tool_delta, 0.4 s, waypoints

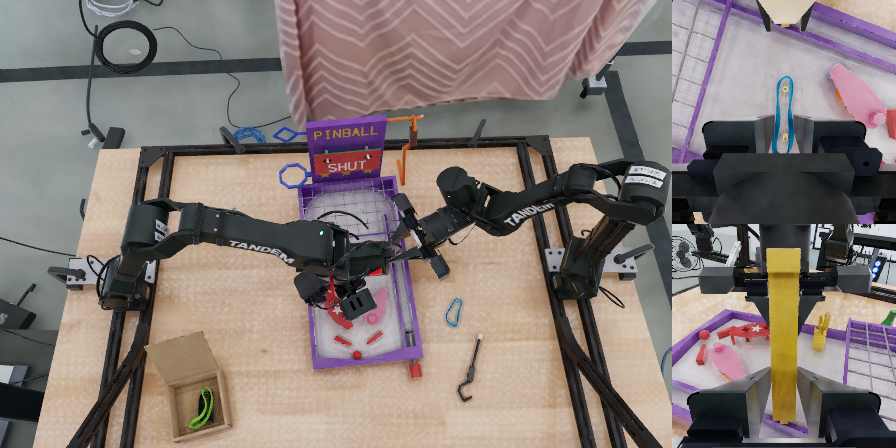R 90 899 362, -86 33 -39, -44 -8 90, 22. L 13 923 328, 23 95 20, 43 8 -90, 18. Camera 997, -2 90 43, 100 2 0

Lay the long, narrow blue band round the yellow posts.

R500500500500500500497 L504500505499488499493
